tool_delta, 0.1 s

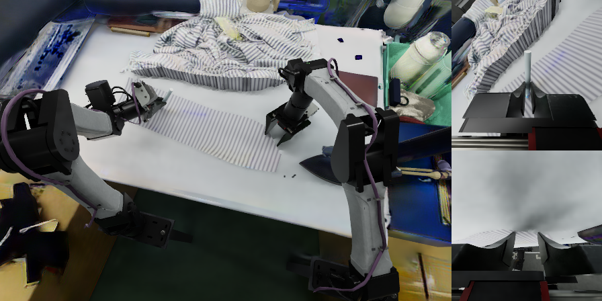R 124 692 346, -21 96 -16, 63 1 -77, 52. L -247 649 466, 75 29 60, 50 35 -79, 11. Camera 704, -5 92 40, 100 5 0

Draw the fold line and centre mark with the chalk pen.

R511514524491502502501 L477487484502496496489
